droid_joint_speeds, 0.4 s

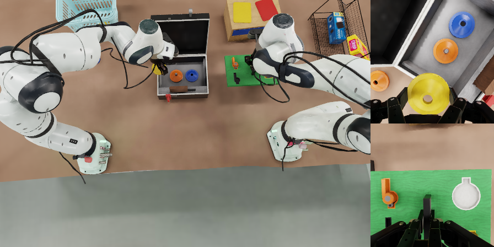R joints 13 -27 16 -157 9 132 23, 322 -348 192, 0 0 -100, -3 -100 0, 13. L joints -20 11 -28 -128 10 137 4, 370 131 143, 2 2 -100, -86 -51 -2, 76. Camera -156 16 1217, 20 0 -98, -6 -100 -1

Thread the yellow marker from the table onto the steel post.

[0.00, 0.00, 0.00, 0.00, 0.00, 0.00, 0.00, 1.00, -0.20, 0.34, 0.02, 0.34, 0.20, -0.05, -0.27, 0.60]
